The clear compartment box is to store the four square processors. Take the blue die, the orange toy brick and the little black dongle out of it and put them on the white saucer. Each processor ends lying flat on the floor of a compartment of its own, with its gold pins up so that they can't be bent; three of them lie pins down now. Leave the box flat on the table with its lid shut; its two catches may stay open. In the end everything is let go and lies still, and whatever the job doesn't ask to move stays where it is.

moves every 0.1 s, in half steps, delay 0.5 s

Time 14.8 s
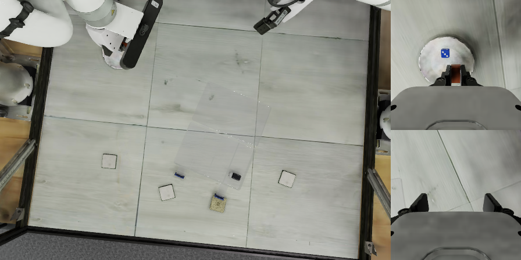C586 R545656335458590495453473416089e622531279 L451670322500600499537500593015e385529296

hold
hold
L500500500502500500514
L500500500502500500510
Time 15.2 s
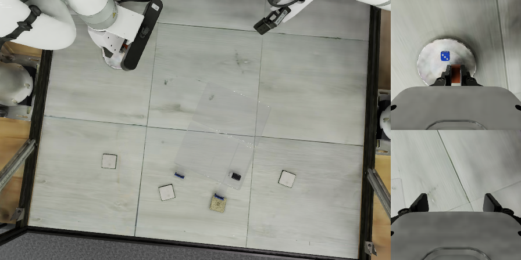C586 R545656335458590495453473416089e622531279 L451672321500600499537501593015e388530296

L498500498500500500507
hold
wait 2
L500496500
L500490500
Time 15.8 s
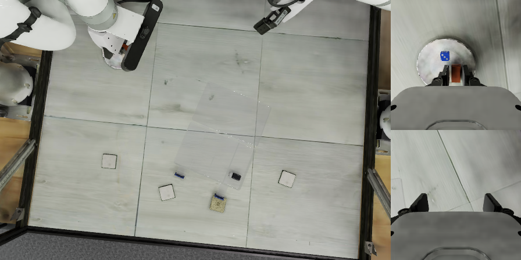C586 R545656335458590495453473416089e622531279 L451672322500600500537500593023e388530296

L508476493
L513466489
L540464467500508498500
L558468446500512498500
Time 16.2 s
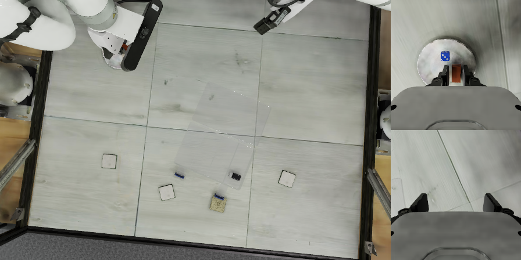C586 R545656335458590495453473416089e622531279 L451672321500600500537500593023e387530296

L581478420500512498500
L592490407500512498500
L597496401500514500500
L599498401500510500500
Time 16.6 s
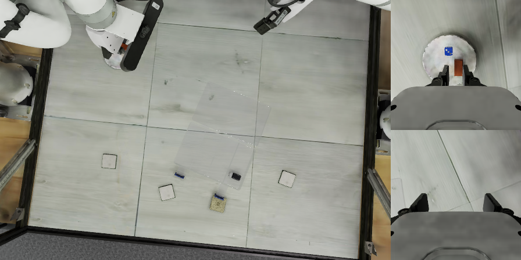C586 R545656335458590495453473416089e622531279 L453667319499600500538501593023e384529295

L603498398502508498500
L601498397
L601496397
L601496399
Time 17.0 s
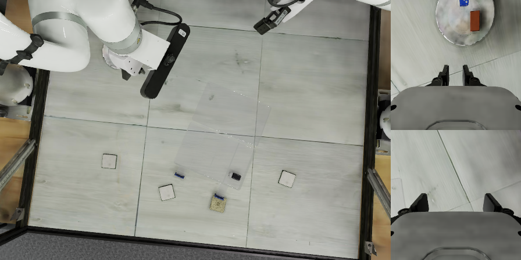C586 R545656335458590495453473416089e622531279 L469664303500600499545501589023e390530293

L603496398498498498500
L603496398498496498500
L603496398500494498500
L605496396500494498500
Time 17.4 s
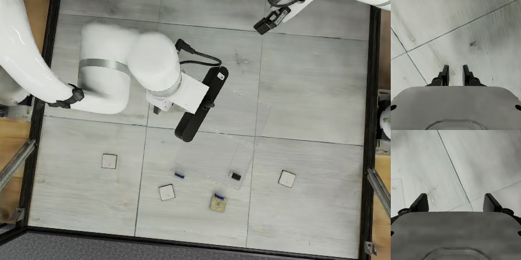C586 R545656335458590495453473416089e622531279 L488664282500600500548500588023e405535289

L603496398500494498500
L603494402500492496500
L588494416500492496500
L575494432498494496500
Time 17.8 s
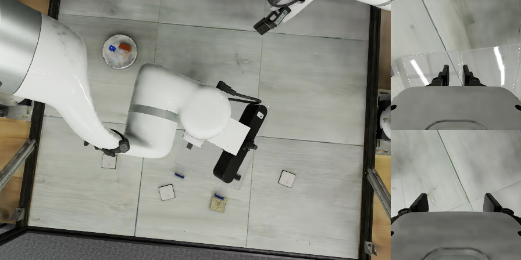C586 R545656335458590495453473416089e622531279 L508663261499600500545500589023e419545283

L551496460
L530496478500498498500
L511498491
L506500496
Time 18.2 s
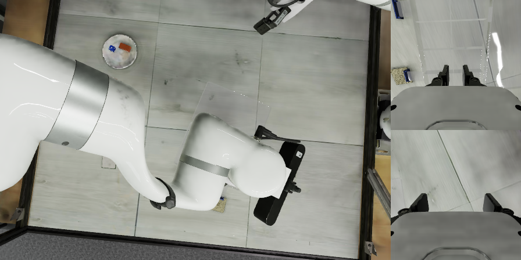C586 R545656335458590495453473416089e622531279 L527663241499600500540500592023e432560274

hold
hold
hold
hold
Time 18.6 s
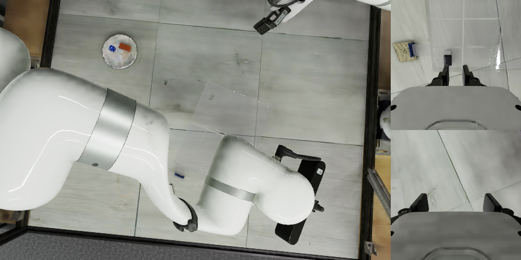C586 R545656335458590495453473416089e622531279 L535662233500600500538500593023e438571270

L494504498
L488506495
L479518491
L475528490
L479538493
L488540497
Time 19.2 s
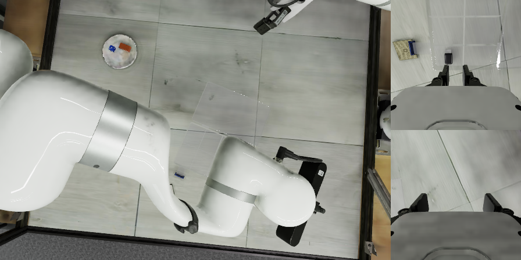C586 R545656335458590495453473416089e622531279 L535662233500600500538500593023e438572270

L496534498
L496528500
L500516498
L500508500
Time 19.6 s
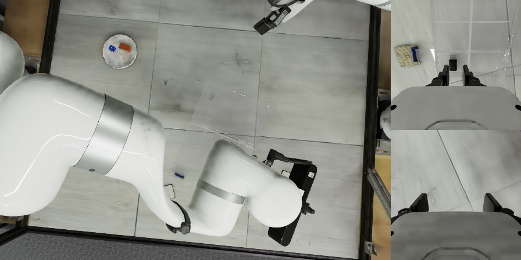C586 R545656335458590495453473416089e622531279 L532667231501600500538500593023e437570269

L500502500500498500485
L500500500500498500485
L500500498500500500490
L500500498500500500494
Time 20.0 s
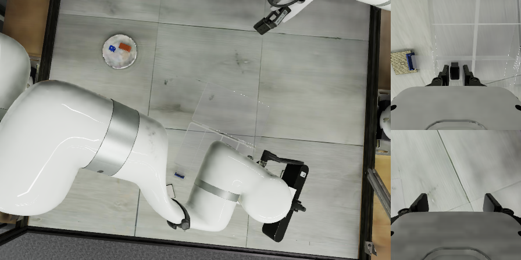C586 R545656335458590495453473416089e622531279 L531673231500600500538500593023e437571269

L500500500500500500494
L500500500500500500494
hold
hold
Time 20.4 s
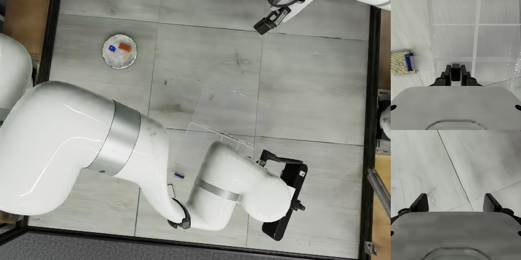C586 R545656335458590495453473416089e622531279 L531673231500600500537500593015e437572268

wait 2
L500496500
L500492500
L500474500
L498460502
L487452515498502498490
L472454530500504498490
L442470558500506500490
L421486576500508500490
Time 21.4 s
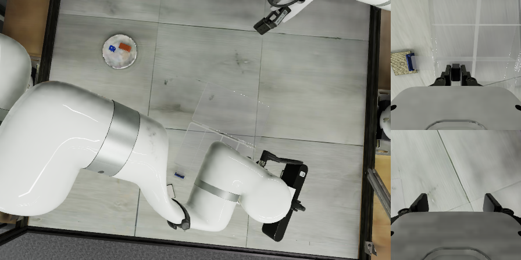C586 R545656335458590495453473416089e622531279 L531672231500600500537500593015e437571269

R501500492502496500500 L403500595502506504490
R503502486502494498500 L395506596502508504490
R509504453506480494463 L395506598500508502490
R513506427509466491463 L393506598500506502490
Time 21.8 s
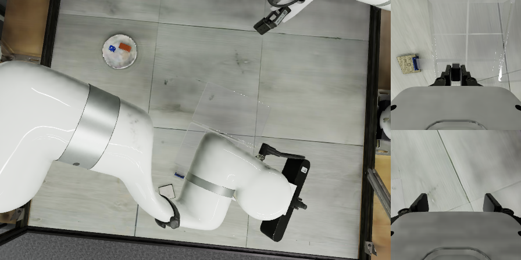C586 R545656335458590495453473416089e622531279 L527663235501600499539500592015e432561272

R518508390511450489472 L393506598
R525510374515440487491 L393506598500502504490
R528510362515436487500 L395506600
R528512360515432487500 L397506598
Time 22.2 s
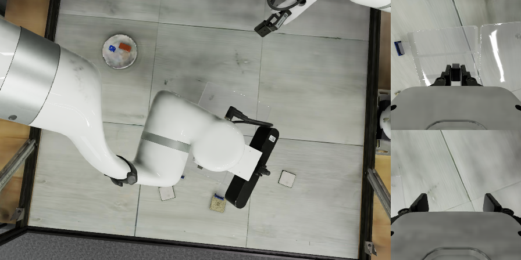C586 R546656332459591495457476413084e624530278 L509662254501600500545500589015e419545280

R528512360515428487500 L397504596500496500490
R528510362515424487500 L399504597500494500490
R528510364515422489500 L399504597500490502490
R526510364515420489500 L399506595500488502490
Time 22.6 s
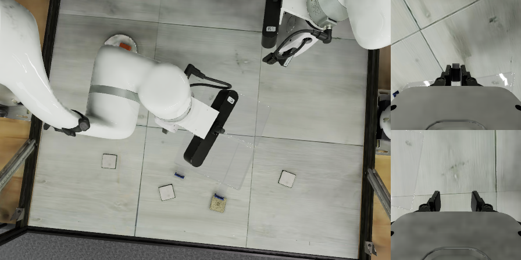C586 R550658310470595491491488401052e631528274 L489663274501600499548500588015e405535288

R526512362515420489500 L410508585500488500490
R524510364513422491500 L421512574500486500490
R525516366511436491500 L445522550500490500490
R523520368510450493500 L466530530500492500490
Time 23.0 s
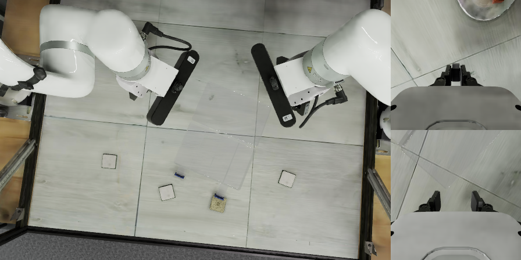C586 R556660282485598491544498410052e638527270 L469664294501600499546500589015e390530292

R522520388506470496500 L483530511
R518518411502486498500 L492528503
R510514447500494500500 L496518500
R506508472 L496510500
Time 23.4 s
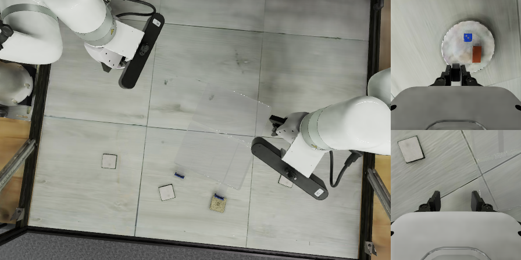C586 R561663254497600497585501447052e638527267 L452666311501600500539500592015e379528294

R503502490
R502500496
hold
hold
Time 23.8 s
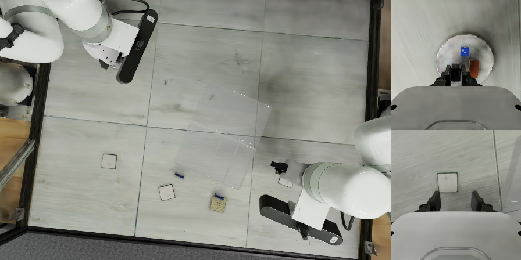C586 R565667233499600500593501464052e632528263 L449671314501600500537500593015e383529295

R502504496 L500500500500502500514
R503508492 L500500500500500500509
R507520489 L500500500500500500506
R507530489
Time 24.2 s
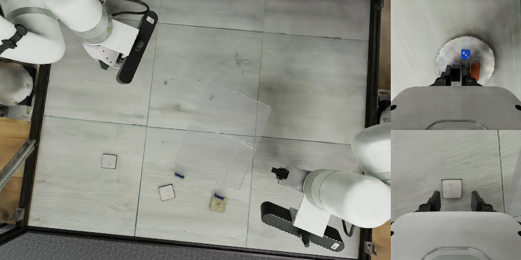C586 R566667231499600500593501464052e631528262 L449672314500600500536500593015e384529295

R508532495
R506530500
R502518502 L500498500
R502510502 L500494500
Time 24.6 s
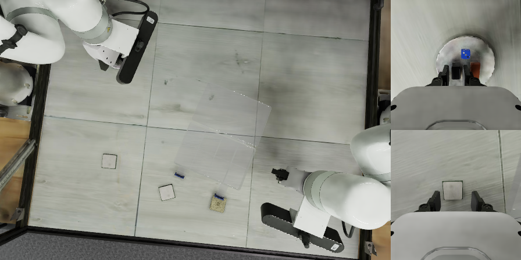C586 R566668230499600500593501464052e629529262 L449672314501600500537500593023e384529295

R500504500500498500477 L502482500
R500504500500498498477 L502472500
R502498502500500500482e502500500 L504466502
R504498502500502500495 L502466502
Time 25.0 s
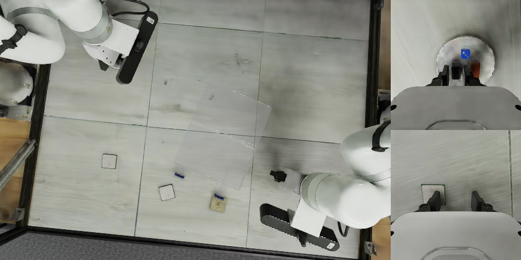C586 R567674229499600500593501464052e624530261 L449672314500600500537500593023e384529295

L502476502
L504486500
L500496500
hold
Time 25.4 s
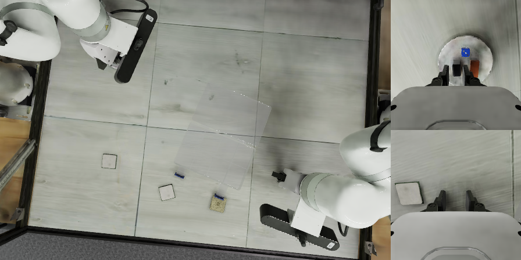C586 R567674229500600500594500465033e623530261 L449668314500600500537500593023e380528294

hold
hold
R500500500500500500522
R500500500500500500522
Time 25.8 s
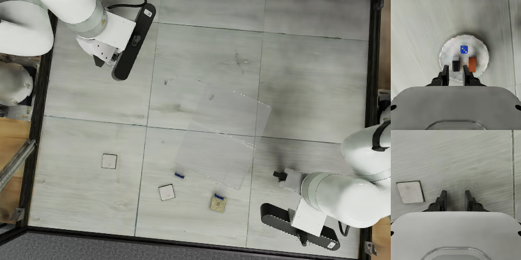C586 R567674229499600500593501465030e624530261 L449664314500600500537500593023e375528294

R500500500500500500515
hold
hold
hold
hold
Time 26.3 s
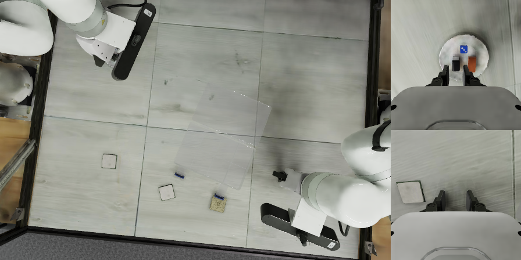C586 R568674229499600500593500464042e624530261 L449664314501600500537500593023e374528294

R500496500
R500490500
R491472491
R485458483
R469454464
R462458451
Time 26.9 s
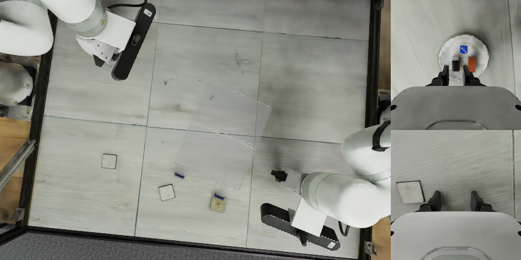C586 R568674229499600500593500464051e624530261 L449664314501600500537500593023e374528294

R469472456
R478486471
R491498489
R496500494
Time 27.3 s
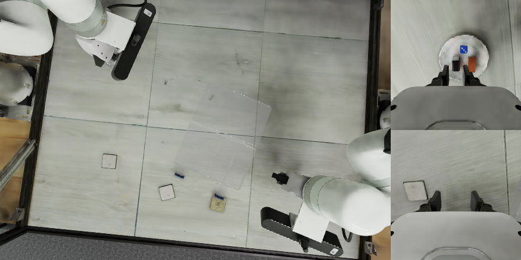C586 R566668227500600500593500464051e628529261 L449664314501600500537500593023e374528294

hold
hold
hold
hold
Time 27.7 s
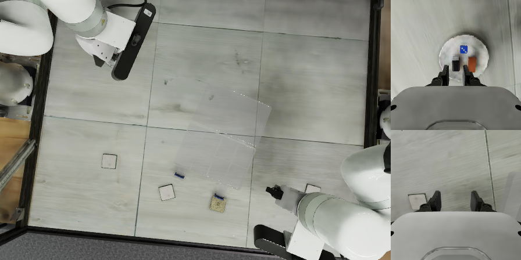C586 R561663220499600500593500464051e628529261 L449664314501600500537500593023e374528294

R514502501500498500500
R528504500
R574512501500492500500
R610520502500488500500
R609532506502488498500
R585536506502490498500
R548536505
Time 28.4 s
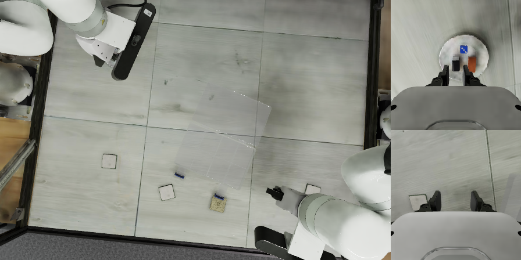C586 R562664219499600500594500465051e629529261 L449664314501600500537500593023e374528294

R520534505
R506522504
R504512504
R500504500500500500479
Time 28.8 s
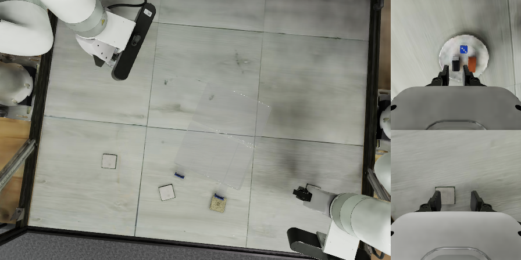C586 R581668219499600499596501471051e636528261 L449664314501600500537500593023e374528294

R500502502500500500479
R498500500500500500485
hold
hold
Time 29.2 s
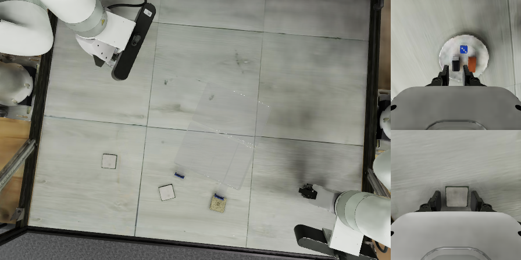C586 R585674220500600499596500473051e633528260 L449664314501600500537500593023e374528294

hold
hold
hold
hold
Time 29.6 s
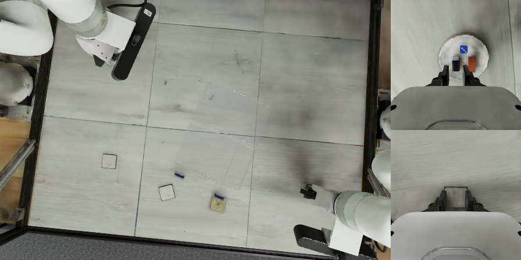C586 R585674219500600499596500473031e632528260 L449664314501600500537500593023e374528294

hold
hold
R502500502500500500521
R502500502500500500521
R500500500500500500515
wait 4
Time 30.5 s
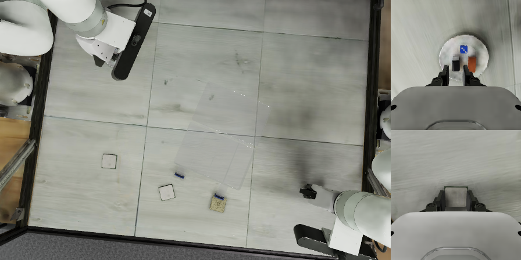C586 R585674220500600500596500473042e632528260 L449664314501600500537500593023e374528294

R500496500
R500492500
R500476500
R500462500
R496466496
R496476496
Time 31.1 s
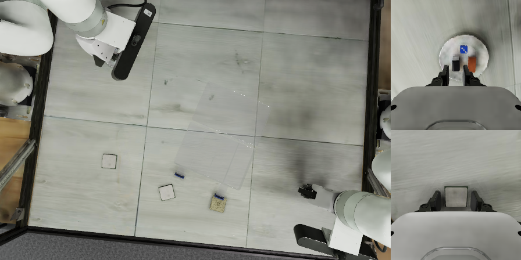C586 R585674220500600499596500473051e633528260 L449664314501600500537500593023e374528294

R498492498
R498502498
R500504500
hold
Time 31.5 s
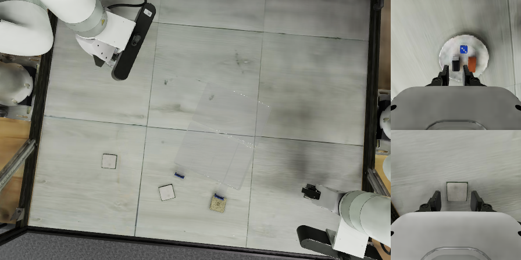C586 R585669220500600500596500473051e639527262 L449664314501600500537500593023e374528294

hold
hold
R500504500
R500506500
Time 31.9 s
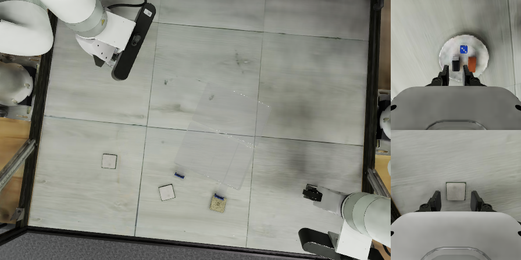C586 R585667220500600499596500473051e641527263 L449664314501600500537500593023e374528294

R502516500
R502526500
R504530502
R504526502
R502516502
R502508502
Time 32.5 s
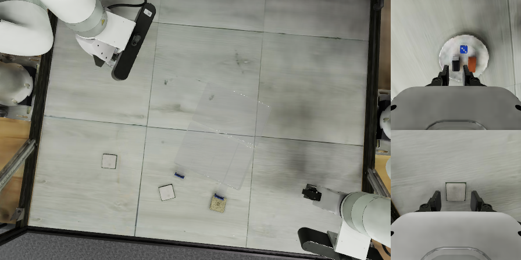C586 R585668219499600499596500473051e639527262 L449664314501600500537500593023e374528294

R500502500500502500479
R500500500500500500479
R500500500500500500485
hold
